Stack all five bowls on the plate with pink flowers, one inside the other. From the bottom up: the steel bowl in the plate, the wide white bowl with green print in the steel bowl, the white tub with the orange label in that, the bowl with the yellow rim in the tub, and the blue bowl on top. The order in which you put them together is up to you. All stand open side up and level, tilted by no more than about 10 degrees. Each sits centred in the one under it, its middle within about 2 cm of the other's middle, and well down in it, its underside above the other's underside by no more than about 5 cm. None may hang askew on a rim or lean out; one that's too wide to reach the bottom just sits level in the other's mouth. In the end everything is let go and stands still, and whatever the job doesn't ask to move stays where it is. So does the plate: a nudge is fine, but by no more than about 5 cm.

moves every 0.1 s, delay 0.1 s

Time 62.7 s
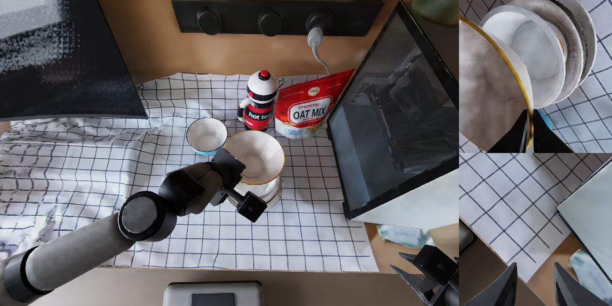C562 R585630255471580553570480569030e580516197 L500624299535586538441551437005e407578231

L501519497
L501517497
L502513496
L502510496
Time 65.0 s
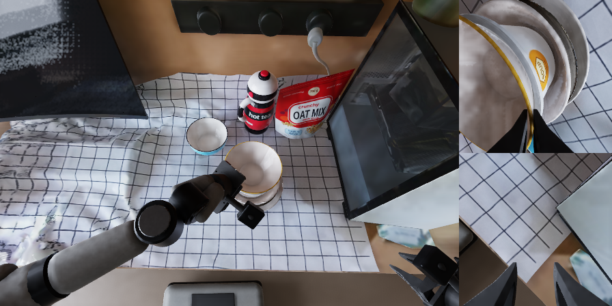C562 R585630255471580553570480569030e580516197 L500634299534586538441551438006e409582229

L500500500500500500510
hold
hold
hold
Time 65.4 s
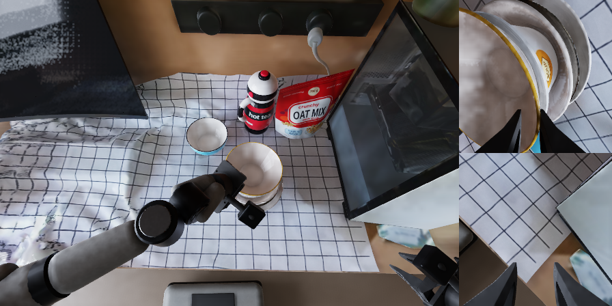C562 R585630255471580553570480569030e580516197 L501634299534586538440551438015e409581229

L496490496
L492480493
L489476496498498499505
L486479501496496499505
L483488515491491495513
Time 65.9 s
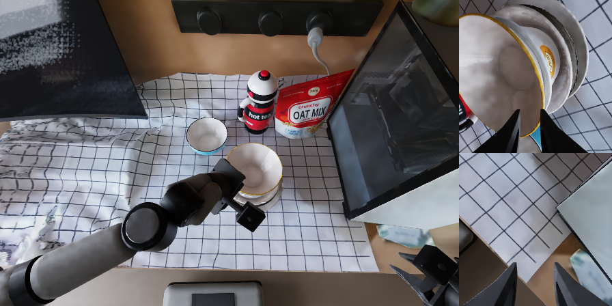C562 R585630255471580553570480569030e580516197 L499626297536586537442552437019e406580229

L481494528488487491511
L478500535484482489510
L480505532480481487505
L483505535480481486500
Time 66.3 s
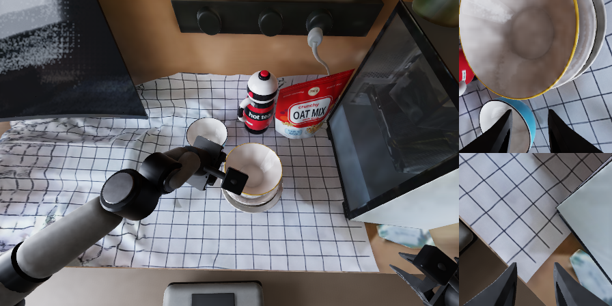C562 R585630255471580553570480569030e580516197 L488624313543586528472542414032e408581230

L482507537481481486500
L484520534483483487500
L484531532485486489500
L490531522490491492500
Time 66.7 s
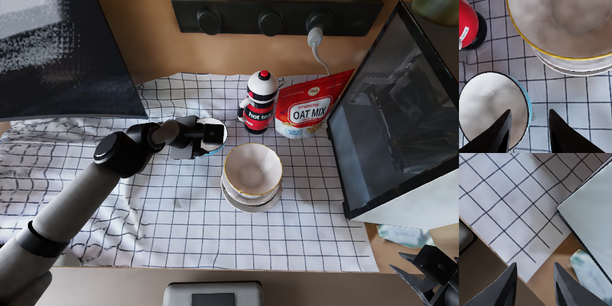C562 R585630255471580553570480569030e580516197 L480631326551584521497526404032e415583233

L496522515494495495500
L502507508498498497500
L502499504
L501496503
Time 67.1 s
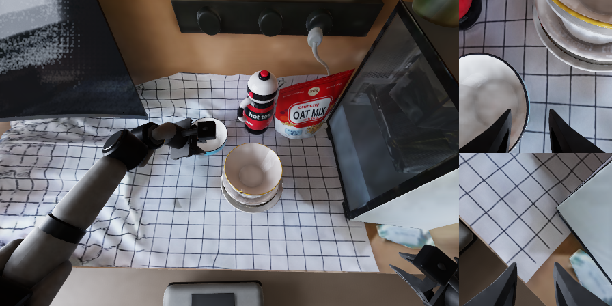C562 R585630255471580553570480569030e580516197 L478639329553583518502520402032e420583235

L501496503
L500497502
L499497502
L499498501
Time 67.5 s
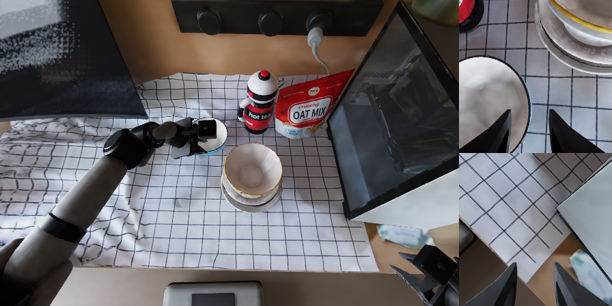C562 R585630255471580553570480569030e580516197 L479638329553582519502521402032e420583235

hold
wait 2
L502507502
L504516505
L506522504
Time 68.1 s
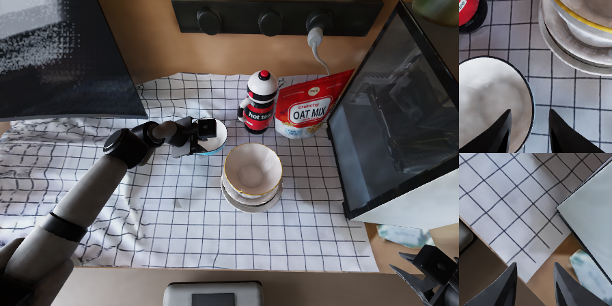C562 R585630255471580553570480569030e580516197 L479640331554582519503521402032e422583236

L506518503
L504513503
L503509504
L502506503
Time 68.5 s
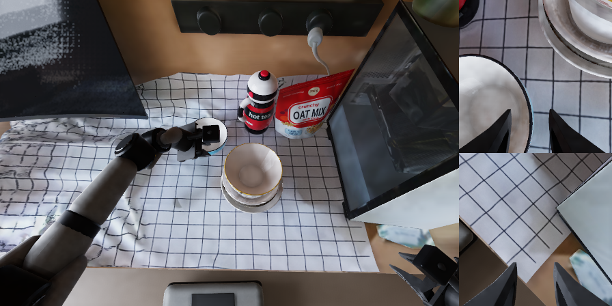C562 R585630255471580553570480569030e580516197 L481647332554582519503521402032e427582238

L502505502
L501505502
L500507502
L500507501
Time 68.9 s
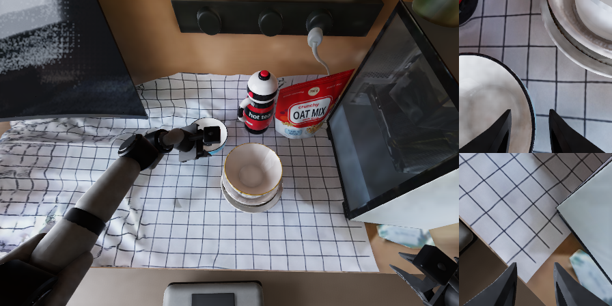C562 R585630255471580553570480569030e580516197 L481650333554582519503521402032e429581240

L500506501
L501504501
L501501501500501500467
L501500500500501500467
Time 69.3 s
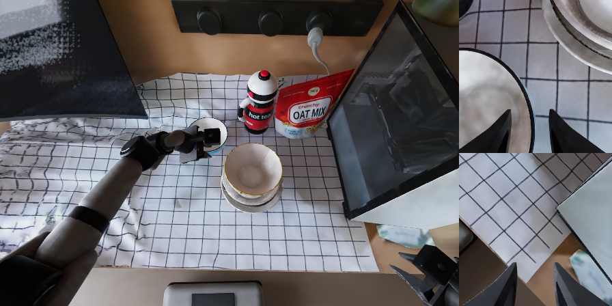C562 R585630255471580553570480569030e580516197 L481652333555581519503521402018e431580241

L500499500500500501481
L500499500500500501494
L500500500500501500495
L501499500500501500495
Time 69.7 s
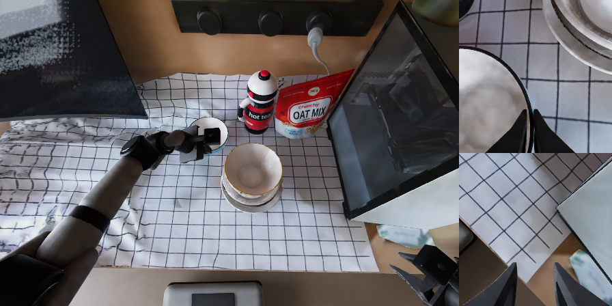C562 R585630255471580553570480569030e580516197 L481652333555581519503521402005e431580241

hold
hold
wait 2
L500492499
L500484499
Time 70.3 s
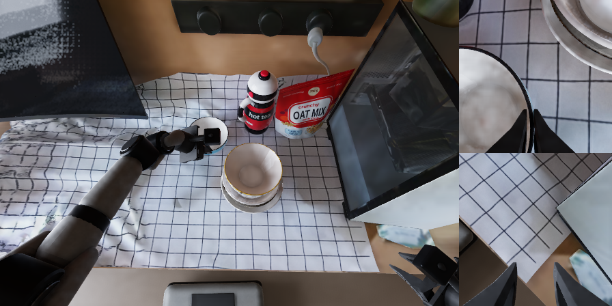C562 R585630255471580553570480569030e580516197 L481652333554582519503521402005e430580241

L501466500
L499456501
L499446501
L499442500
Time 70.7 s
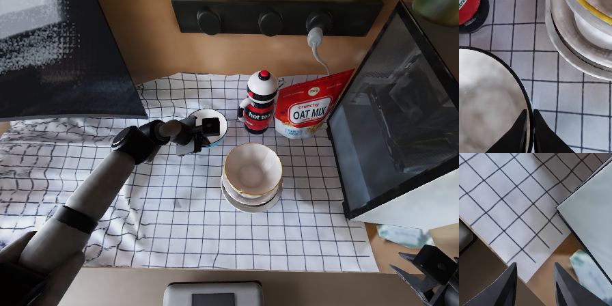C562 R585630255471580553570480569030e580516197 L481636333554582519503520402005e424580239

L505440494501504500495
L509442488502507500495
L517451474501511500495
L522459466500513500495
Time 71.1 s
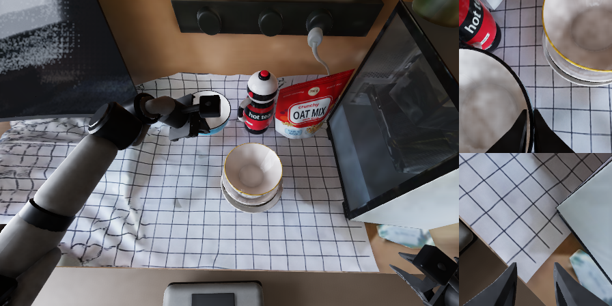C562 R585630255471580553570480569030e580516197 L485614328555582515495522402005e417578238

L526466460500515500495
L526468459500516500495e487486502
L527481457500517500495e489487502
L526492458501517500495
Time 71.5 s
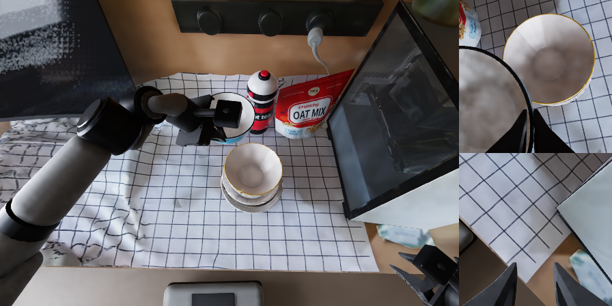C562 R585630255471580553570480569030e580516197 L497603311557582502474521406005e414576238

L523508461500516500495
L522517462499515500495
L516516473499510500495
L512511481500507499495e499497500
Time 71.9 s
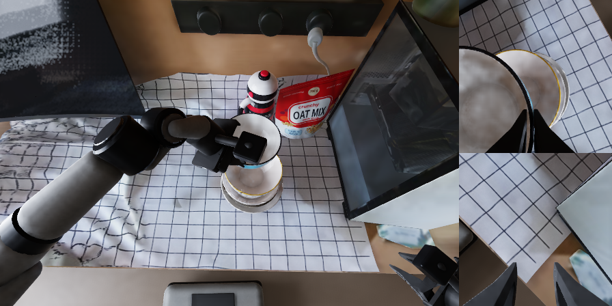C562 R585630255471580553570480569030e580516197 L506609296556582490456520413005e413575237

L506503492501503499495e498494502
L501497501
L500496503
L501496502
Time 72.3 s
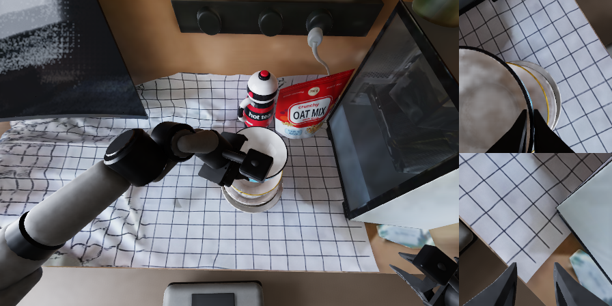C562 R585630255471580553570480569030e580516197 L507611294556582489453520414005e413575237

L501496502
L501496502
L501496501
L500497501
L500498500
L500498501
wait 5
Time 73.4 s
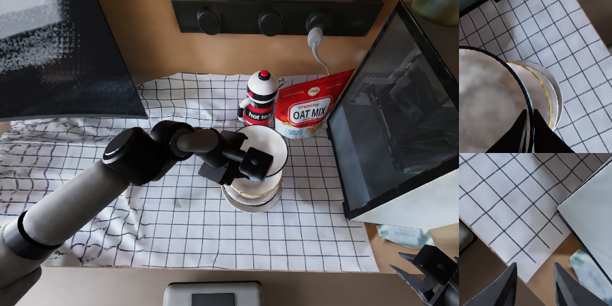C562 R585630255471580553570480569030e580516197 L507610294556582490454521414005e413576237

L500514501
L500527501
L499525500
L499524497
L501521497
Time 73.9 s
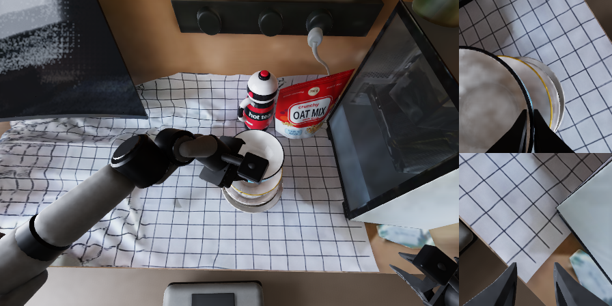C562 R585630255471580553570480569030e580516197 L507618296557582490454521414005e414578236

L501521497
L501519496
L502515496
L502511497
